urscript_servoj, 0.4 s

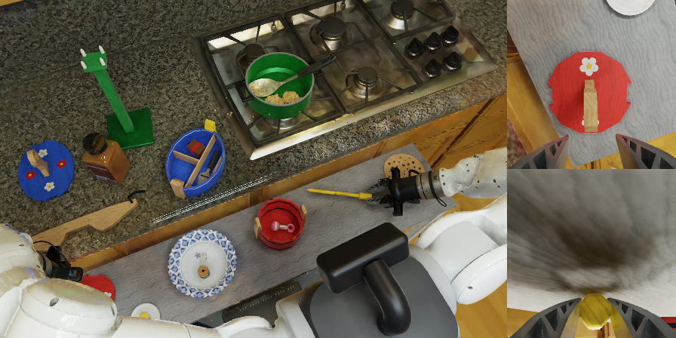R joints 70 -15 -137 -99 -120 37 -26, 269 -316 -96, 41 66 -63, -85 53 1, 18. L joints -63 -53 117 -86 -31 -39 -37, 340 519 33, 1 0 -100, -92 38 -1, 36. Camera 1 194 977, 42 -20 -89, -43 -90 0
servoj([1.2164, -0.2548, -2.3864, -1.7216, -2.0978, 0.6544, -0.4598]) # right
rq_move(201) # right
servoj([-1.0936, -0.9216, 2.0505, -1.5064, -0.5380, -0.6783, -0.6533]) # left
rq_move(147) # left

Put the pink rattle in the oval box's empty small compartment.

servoj([1.2148, -0.2577, -2.3902, -1.7269, -2.1017, 0.6600, -0.4403]) # right
rq_move(132) # right
servoj([-1.0937, -0.9216, 2.0505, -1.5064, -0.5374, -0.6789, -0.6547]) # left
rq_move(145) # left
